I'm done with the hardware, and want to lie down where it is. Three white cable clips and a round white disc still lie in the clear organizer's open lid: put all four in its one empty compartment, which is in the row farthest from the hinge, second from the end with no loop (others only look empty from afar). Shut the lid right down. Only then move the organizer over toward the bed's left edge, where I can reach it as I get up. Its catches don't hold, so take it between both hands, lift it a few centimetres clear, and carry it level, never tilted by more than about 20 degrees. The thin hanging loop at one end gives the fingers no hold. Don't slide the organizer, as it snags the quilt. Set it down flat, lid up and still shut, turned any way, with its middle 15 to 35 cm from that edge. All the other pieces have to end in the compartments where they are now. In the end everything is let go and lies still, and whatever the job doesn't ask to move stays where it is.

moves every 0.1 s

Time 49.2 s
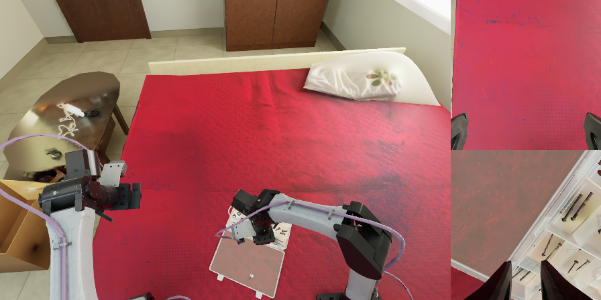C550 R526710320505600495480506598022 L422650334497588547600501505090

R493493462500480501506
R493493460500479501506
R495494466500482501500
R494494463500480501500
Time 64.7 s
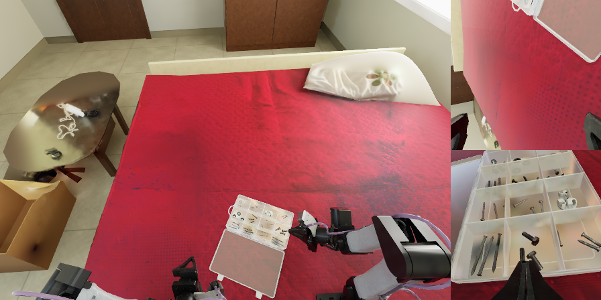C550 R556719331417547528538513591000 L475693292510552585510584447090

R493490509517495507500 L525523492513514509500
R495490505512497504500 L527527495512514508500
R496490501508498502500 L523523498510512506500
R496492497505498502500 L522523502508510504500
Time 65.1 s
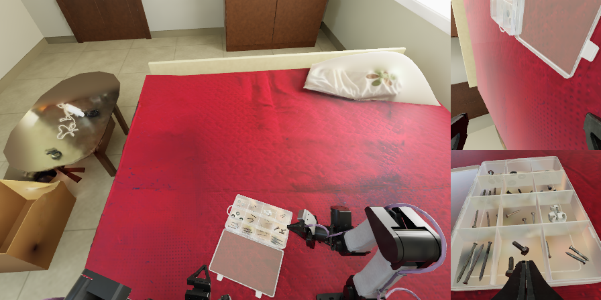C550 R555718334415542531537505593000 L482703289516547587495588453090

R496495495503498502500 L521522505507509502500
R497495494502498502500 L518522507507507503500
R497495496502498502500 L512513507507505502500
R498496498502498502500 L511509507506504500500
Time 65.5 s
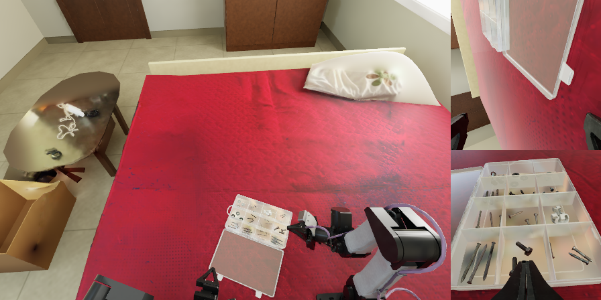C550 R555718333414541531536504593000 L487710289520546586490589455090

R498496499 L508507509506503500500
R499498499 L505508511506501501500
L503507510506501502500
L503505509505501501500
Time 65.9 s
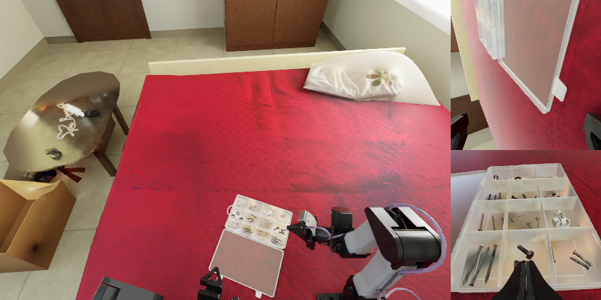C550 R554717333413539531535503594000 L489714291521546586490589455090

L501502508505501501500
L499502509505500501500
L498503509506500502500
L497504510506500502500
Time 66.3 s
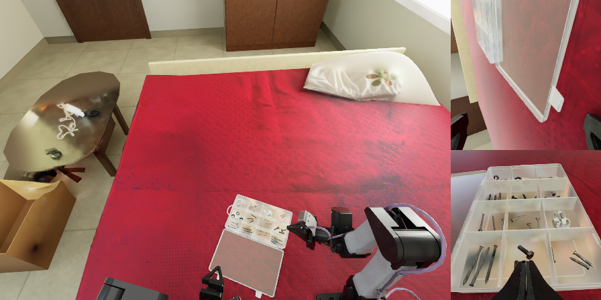C550 R554717333413539531535503594000 L490716292523545587491589456090

L497502509505500502500
L495502507503500503500
L495503505502500503500
L494503504502500504500
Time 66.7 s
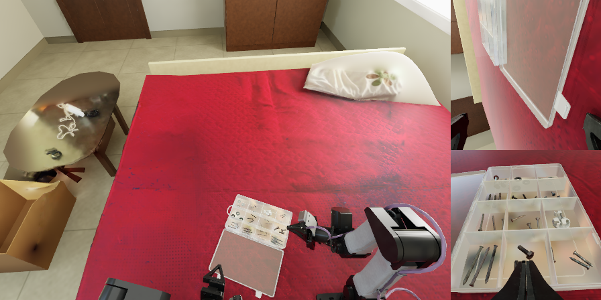C550 R554717333413539531535503594000 L491716293523543587491590458089

L493503504502499504500
L492503504502499504500
L493503503501499503500
L493503502500499503500
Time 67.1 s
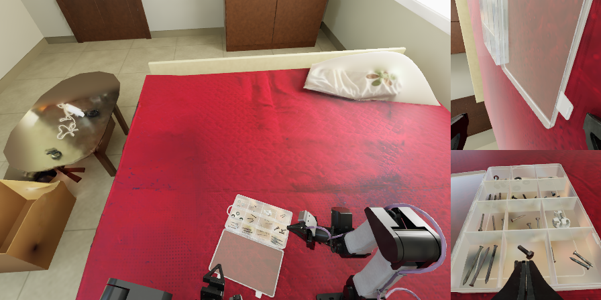C550 R554717333413539531535503594000 L491716294523541588491591460089

L494503501
L495503500
L496503500
L496503500
L496503500
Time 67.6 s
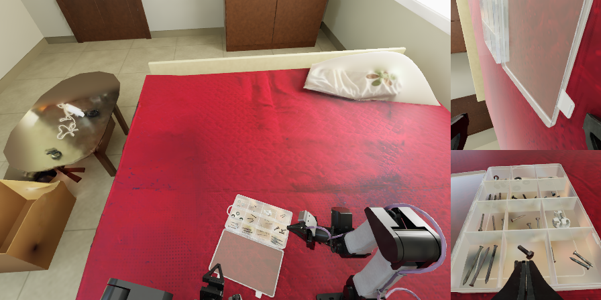C550 R554717333413539531535503594000 L490716294522541589491591460089

L497503500
L497502500
L497502500
L498502499
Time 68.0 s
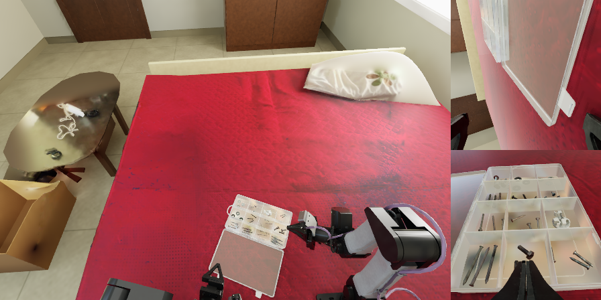C550 R554717333413539531535503594000 L490716294522541589491591460089

L498501499
L499501499
hold
hold
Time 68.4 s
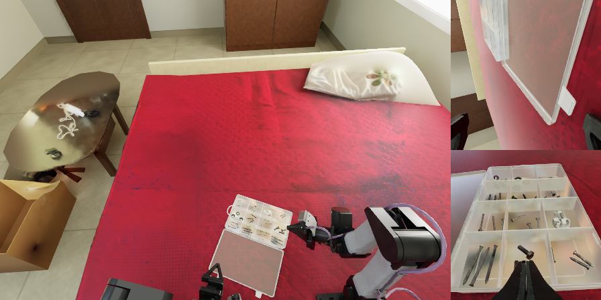C550 R554717333413539531535503594000 L490716294521541589490591460089

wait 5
R497502505501501500500
R495505511503501500500
R497512508500502499500 L504500501500502501500
R500516505498502498500 L507500503500503501500
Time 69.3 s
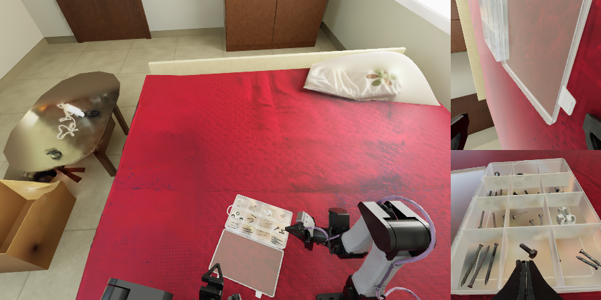C550 R553719333413539530534505594000 L490716294521541589489591461089

R502513503497503497500 L510498507
R504516500494504496500 L513497509
R504515500494504495500 L517494510498503497500
R504515499494504496500 L522492511499504495500
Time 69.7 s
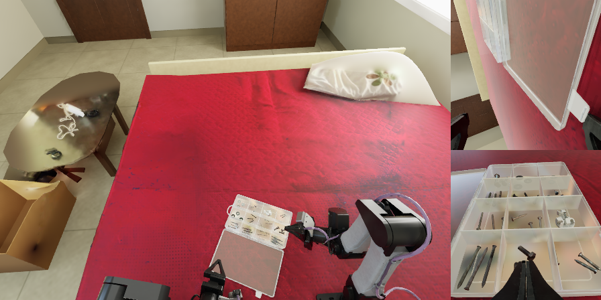C550 R553719333412538530534503594000 L490716298520542589484591461089

R504515499494504496500 L521493515499503497500
R504515499494504495500 L520494519500502498500
R504515499493504495500 L513483516500501500500
R504515499493504495500 L506471510500501502500
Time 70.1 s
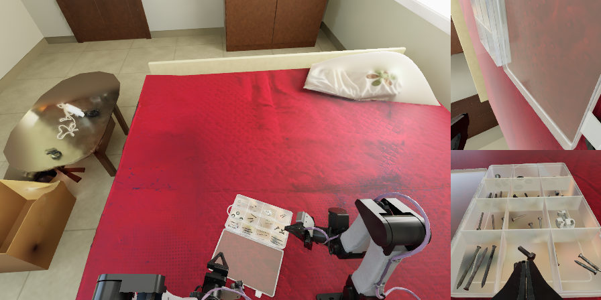C550 R553719333412537530533503594000 L491716303517546587479588457089

R504515499493504495500 L509457507501503500500
R504514499493504496500 L515445510503502497500
R505514499493504496500 L519444512505501494500
R505514499493504496500 L523444516506501493500
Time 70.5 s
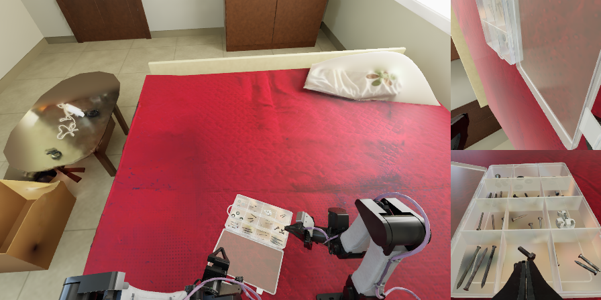C550 R552719333412537530533503594000 L492706304518551584475585454089

R505514498493504495500 L524445520507501492500
R505514499493504495500 L527442524507501490500
R503508500496503497500 L530440529507501488500
R502503502498502498500 L532440533508501487500
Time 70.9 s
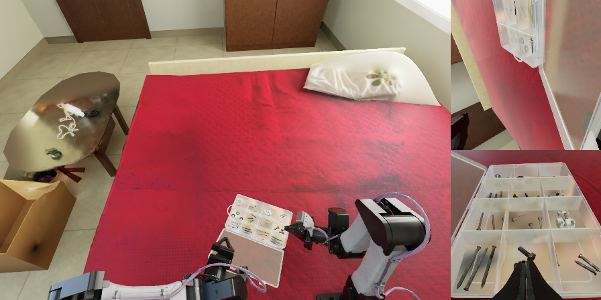C550 R552719333412537530533503594000 L496697310519552583474584453089

R501497503500502498500 L532442535508500486500
R501489503 L533444539509500486500
R502482503 L534445542510499485500
R502477502 L533448543510499485500
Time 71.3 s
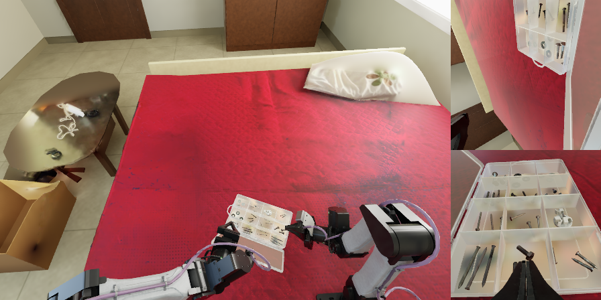C550 R553718333414541531536504593000 L501691320520553582475584452089

R500466501 L531452542510499486500
R499458500 L529454541511498486500
R499450500 L528456541511498486500
R499461499499498502500 L524458533512498486500
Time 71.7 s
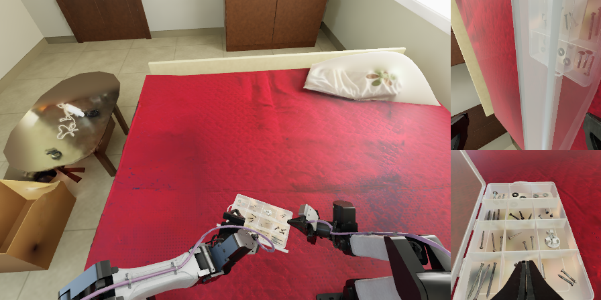C550 R553705335415540534537499593000 L505689329520554582476584451089

R499468496497498502500 L524459537512497486500
R499472494495498502500 L525461543512496487500
R498475495498498503500 L523464545512495487500
R498479498502498503500 L519465541512494488500
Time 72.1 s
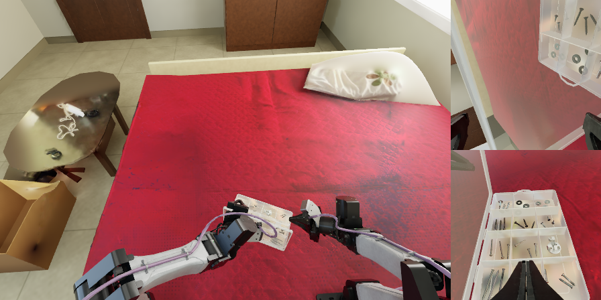C550 R553699333415542531537504593000 L508690338519554582478584450089

R500489505504497503500 L513464530510496488500
R502493513508496502500 L509463525508498487500
R507499525510496502500 L500465526503501485500
R510502533512496503500 L493469527498503484500
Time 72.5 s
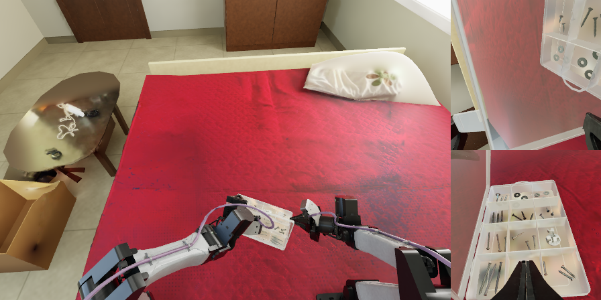C550 R555704336416545530537508592000 L507690343522558579481582446089

R511506536513496504500 L487471529493505484500
R510508535514495504500 L485472527491508484500
R508510530514495504500 L490472526490511484500
R507511527514495504500 L494472525490513483500
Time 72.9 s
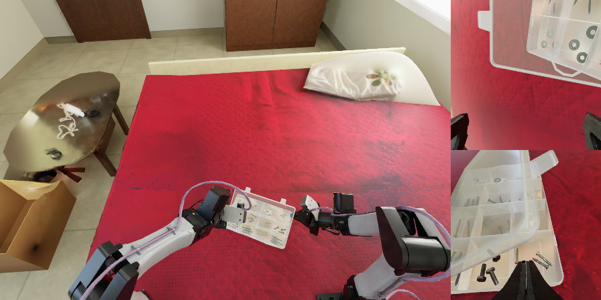C550 R559715344416545530538510592000 L496693350530571564486570430089

R507511517512495504500 L498475524490514484500
R506510511510494504500 L499481523490514485500
R512501503509495504500 L501492521489515487500
R519498498508497502500 L500497518488515488500
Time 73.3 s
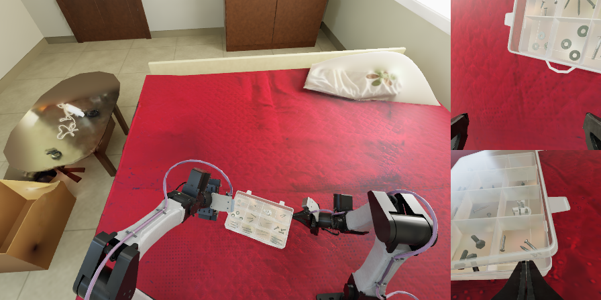C550 R562720345414542529535508593000 L491695355544578544487554417089

R523500491505503496500 L502499518488515488500
R519500486504506494500 L503499518489515488500
R511500481503509492500 L505503516489514489500
R508499481503512490500 L506507514489514489500
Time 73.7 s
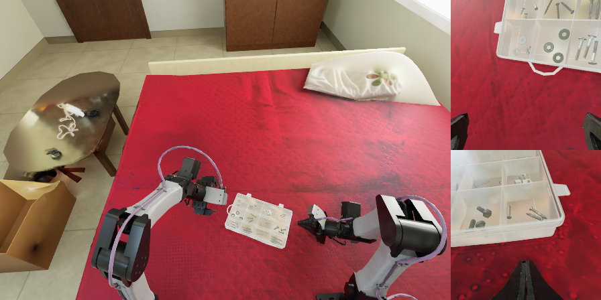C550 R568724338420550533543508590000 L489701358556580520483535408089

R500498488505511492500 L508511512489514490500
R492496496507510494500 L508514511489514490500
R484498500506504498500 L508517510489514490500
R481497502505500500500 L508519509488514490500
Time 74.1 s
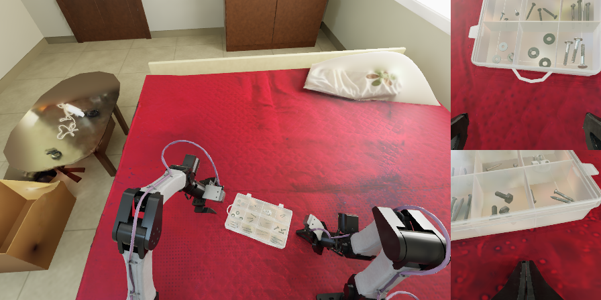C550 R564726331426555538548505588000 L490710359565576497475517405089

R489496505504500501500 L508521508488514490500
R495496505503501501500 L507520507488513491500
R500496504 L506511505493510493500
R500497503 L507507502496508494500
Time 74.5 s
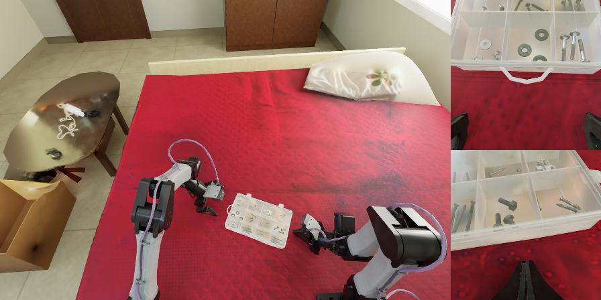C550 R562726332425555538548505588000 L491720360570568477466503406089

R500497503 L509504501498507495500
R500497503 L510505505500506496500
R500497503 L510508505501506497500
R500497502 L509507504501505498500
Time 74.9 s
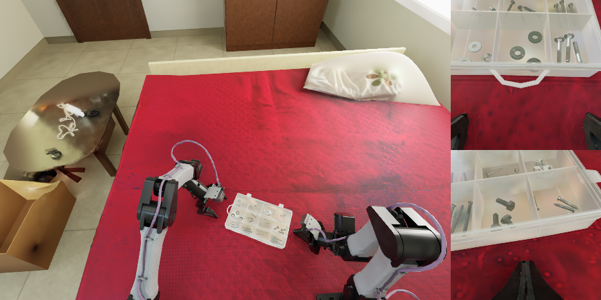C550 R562726332426555539549505587000 L492723359571563470463497407089

R499497501 L508502506503504498500
R499497501 L509500506505503499500
R499497501 L511500506506503499500
R499497501 L512502506507503500500
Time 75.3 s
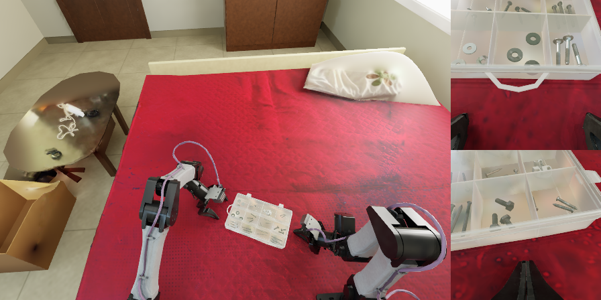C550 R562726332426555539549504587000 L493724358572562468462496408089

R499498501 L513503506507502500500
R499498501 L511504507507502500500
R499498501 L508503508506501500500
R498498500 L505503509507501501500
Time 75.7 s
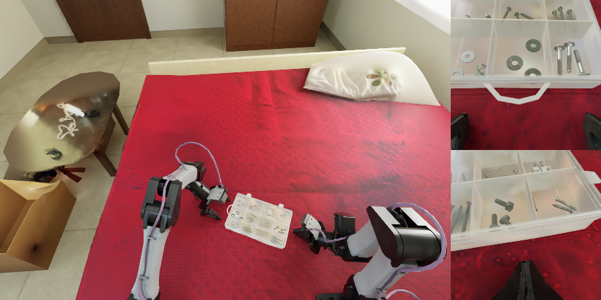C550 R562726332426555539549504587000 L495724358572561467461496408089

R498498500 L504503508507501501500
R499498500 L504503508507502501500
L503503509507502502500
L502502508506502503500
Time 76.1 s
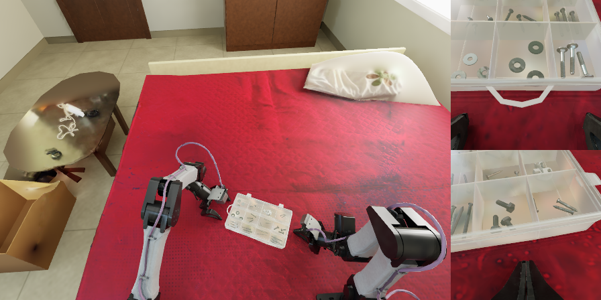C550 R562726332426554539549504587000 L496724358573560468461498408089

L501502507505502503500
L500502506505501503500
L499501505503501502500
L498501503
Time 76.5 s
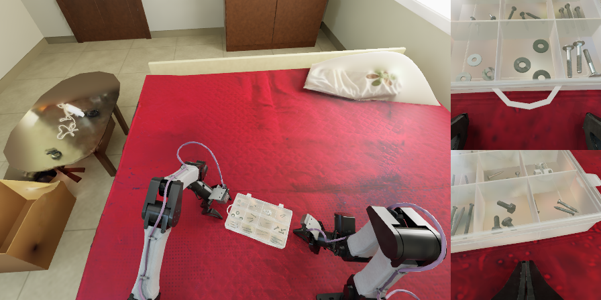C550 R562726332425554539549504587000 L497725359572563469460501408089

L498501502
hold
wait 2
R497504504 L503503498
R494507508502500500500 L508507497
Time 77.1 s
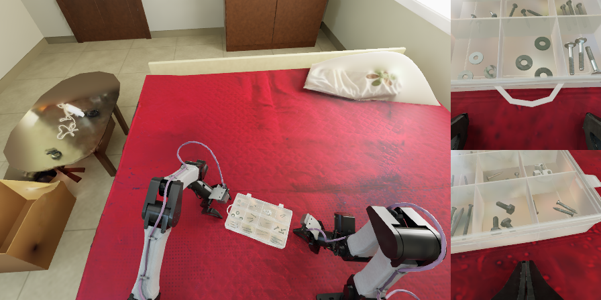C550 R562726333425554539548504588000 L497725360571564470460501408089

R491510508 L511510495
R490511508501501500500 L513512493
R491510506 L515512490
R493510504498503499500 L516511488499500500500
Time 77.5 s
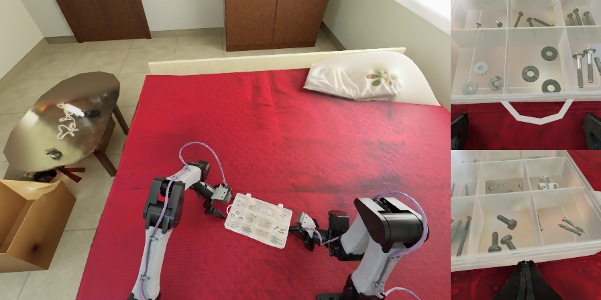C550 R557726335422549538544501590000 L500725360573562471461502408089

R495506502498502499500 L517508486498502499500
R496503501498501499500 L517505485497503498500
R495499501500500500500 L521501481496505496500
R493494502501498500500 L525497478496505494500
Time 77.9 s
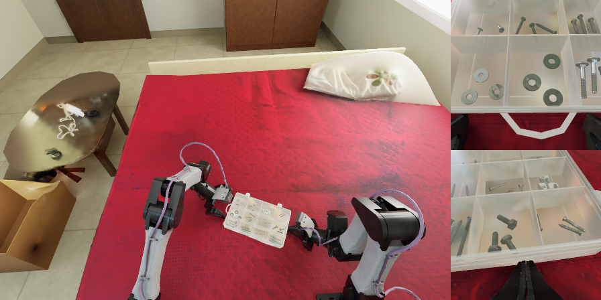C550 R556726335422549538545502589000 L501725360573562472463502407089

R493492499498498501500 L526490475494505494500
R492490495496497501500 L527484472492506493500
R492478496497497502500 L527471473493506493500
R492465498499497503500 L527458475493505492500
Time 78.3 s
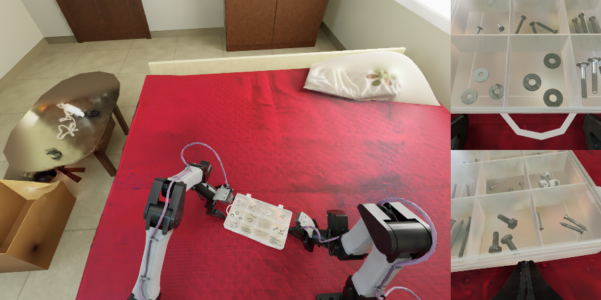C550 R557724333423553536546507589000 L501725359572563471461502408089

R483454508504496503500 L516449478495501491500
R475449518508494503500 L507440481497498489500
R464461523508492503500 L494444481498494487500
R458472527508491504500 L488452481498492485500
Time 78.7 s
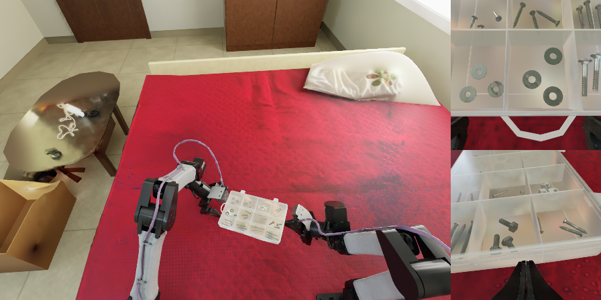C550 R550713336420551533540504591000 L494718358571566477467502406089

R457480525508491504500 L489464480497493485500
R456485524507491504500 L489470481497492485500
R454483524508490504500 L489470483498492485500
R453481524509489505500 L488468484499492484500
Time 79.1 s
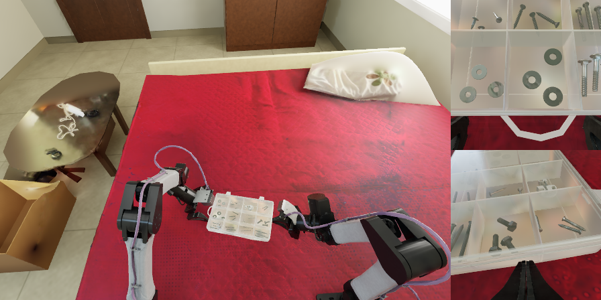C550 R539714340418552524532507595000 L480718354573567484479500402089

R451481524509489505500 L487467485500491484500
R449483521508488505500 L487468485500491484500
R451485518506489504500 L489469484500492484500
R449486516505488504500 L489470485501491484500
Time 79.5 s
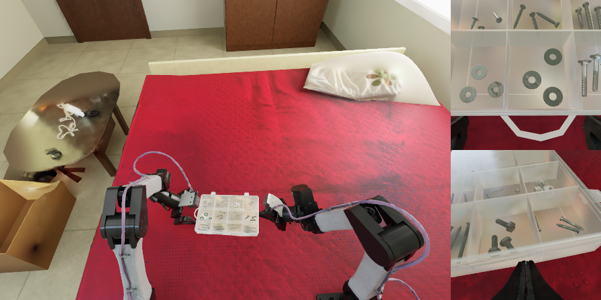C550 R527713345416551516522506597000 L467717352574566494492500400089

R447488514504488504500 L488471485501491485500
R449490511504488504500 L490471486502492485500
R447490509504487504500 L490471487502492485500
R446491508503487504500 L489472487502491485500
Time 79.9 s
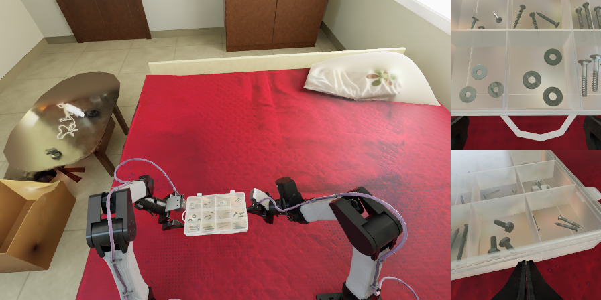C550 R515713350415551509514506599000 L455717349575566503505500400089

R447491506503487504500 L491473487502491485500
R445492504502486504500 L490473488503491485500
R444493501501485504500 L490473489503491485500
R444494500501485504500 L491474489503491486500
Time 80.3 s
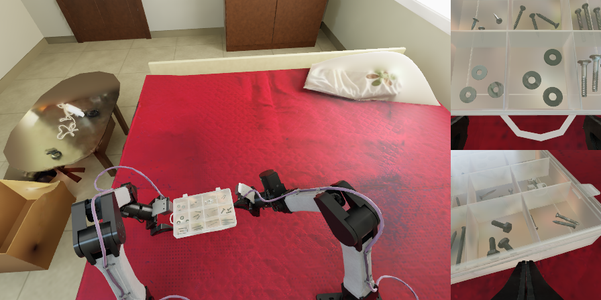C550 R502713355415552502506507600000 L442716347574566513518500402089

R443494496501484504500 L491474489503490486500
R443495493500483504500 L491474488503490486500
R444496491499483504500 L492474490503490486500
R442496488498482504500 L491475490503490486500
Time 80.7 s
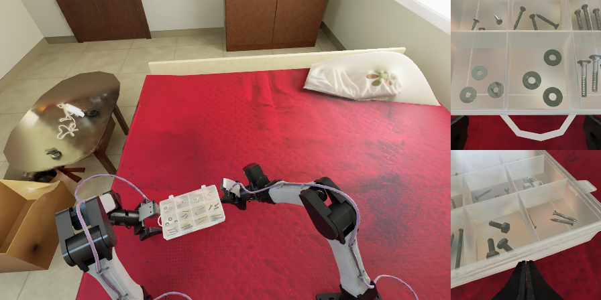C550 R489713360415553495498506600000 L431716344571566524530501405089

R442498484497481504500 L491475490503490486500
R444499481496481504500 L493475491503490486500
R444500480496480504500 L493477493504490487500
R443501479497480504500 L493479495504490488500
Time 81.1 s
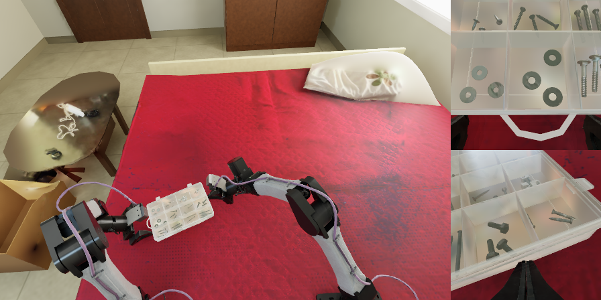C550 R476713365416553487489506599000 L420716342568566533542502409089

R443501479497479505500 L493480496505490488500
R446509479499481506500 L497491498506492489500
R450516479501483508500 L501502500506494489500
R465525480500488506500 L509511500505497490500
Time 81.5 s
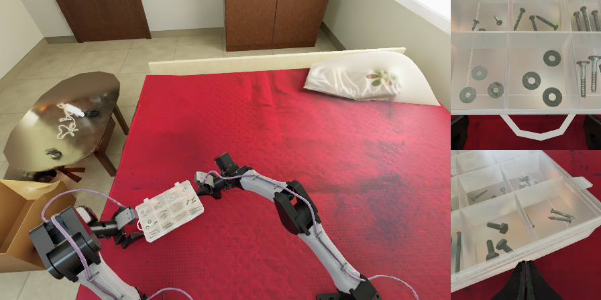C550 R465716369417552481480504598000 L412718340563566541551505414089

R476529482500491504500 L515517498502499489500
R484527481499493502500 L518514497501500490500
R486521484500494502500 L516509498501501491500
R494513494502497502500 L513507496500500493500
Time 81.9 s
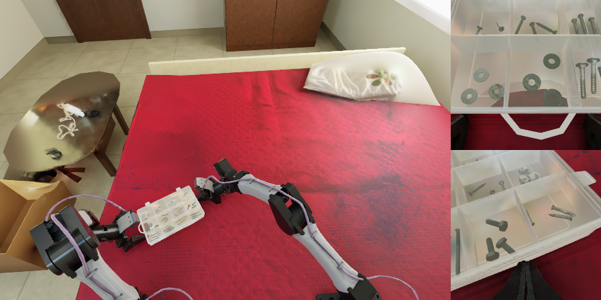C550 R465726368418554479480507598000 L411723340564565541551504414089

R502510504503499501500 L510508493498500495500
R507509509503500501500 L504506491498500496500
R512507513502501500500 L498505489498499496500
R516504513 L492500486498496496500
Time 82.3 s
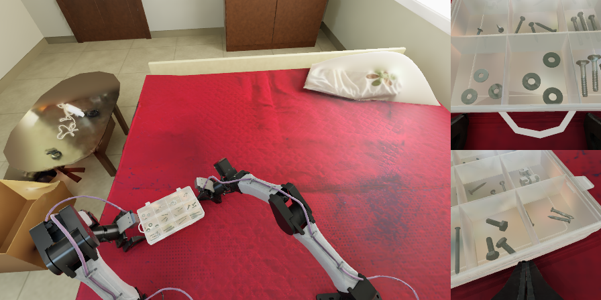C550 R465725369418554479479505598000 L411723340564564542550506414089

R520500515 L487494482497493496500
R526489511 L485477481496490496500
R529478504 L487461483496488497500
R531465497 L491451487497488498500
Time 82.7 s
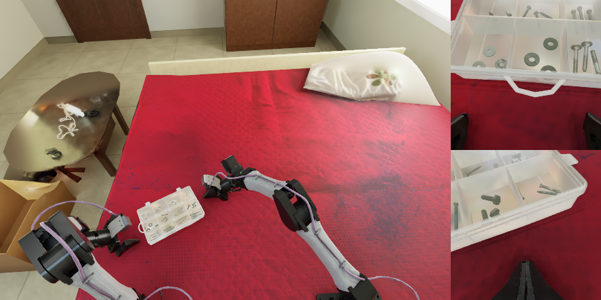C550 R474725372419555480481508598000 L405718335560565546558504419089

R530451495 L496446492499489497500
R521455497503499503500 L502462494499492495500
R514467499503499503500 L505478495499495493500
R509483499 L506488497499496494500
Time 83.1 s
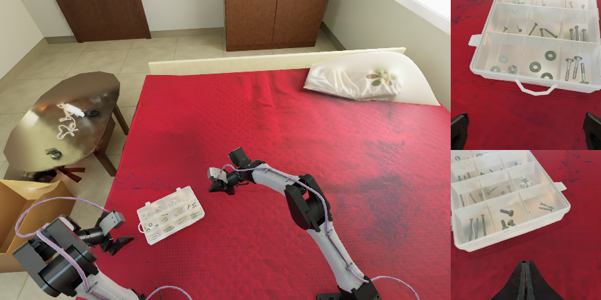C550 R479712371417553481480504598000 L403710334557566549563504422089

R509495496 L505489499500497495500
R510495496 L504490499501498495500
R510489498 L504489499502498496500
R508485501 L503490500502498496500
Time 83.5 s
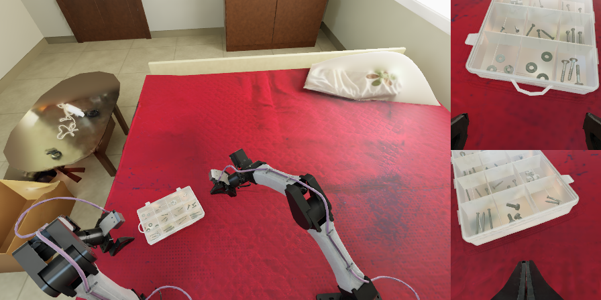C550 R481713370418554479480507598000 L404709333557566548564501423089

R506485502 L502491502503499497500
R504489502 L502493503503499498500
R504493501 L501495503
R504494501 L500497502
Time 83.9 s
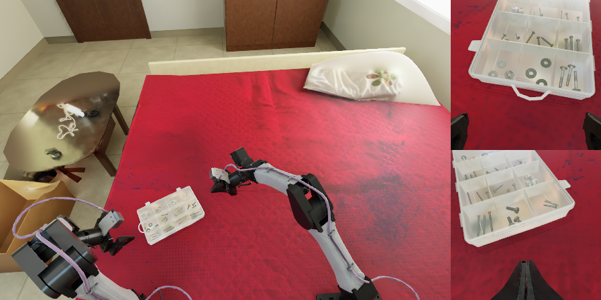C550 R481711370418554480480506598000 L404707333558564550565501424089

R504494501
R504494501
R502494501
R501496500
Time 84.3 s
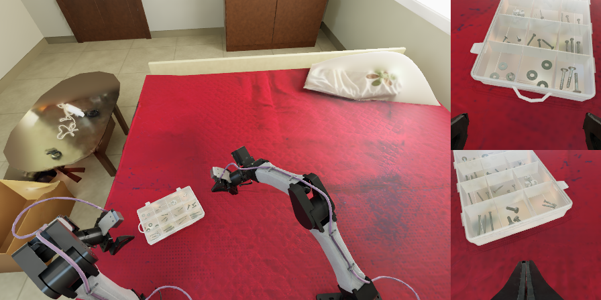C550 R482710370418553480480505598000 L404707334558563551565501424089

hold
hold
hold
hold
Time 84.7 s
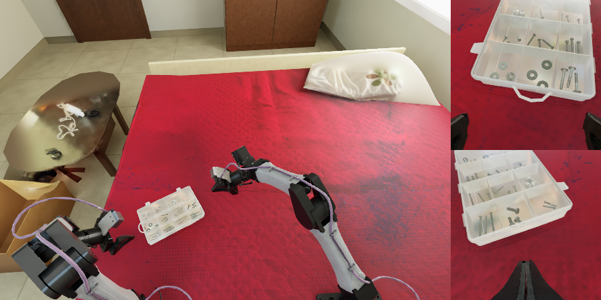C550 R482710370418553480480505598000 L404707334558563551565501424089

hold
hold
hold
hold
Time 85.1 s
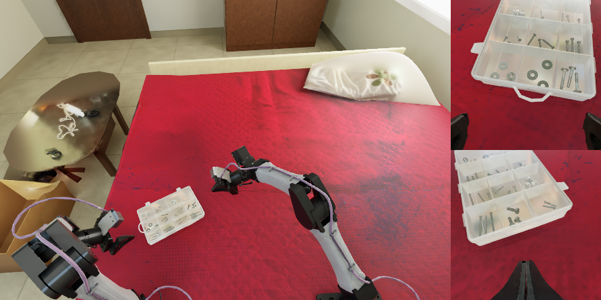C550 R482710370418553480480505598000 L404707334558563551565501424089

hold
hold
hold
hold
